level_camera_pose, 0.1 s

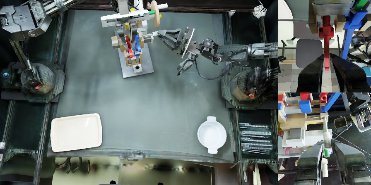R 72 686 411, -94 0 33, 1 -100 1, 12. L -38 650 342, 13 73 -67, 98 1 19, 8. Camera 972, -1 96 27, 100 1 0
R518671353406500533501400501012 L491662335513573433598501519008

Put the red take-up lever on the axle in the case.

R518672353406500533501400501000 L490663336513573433598501519000
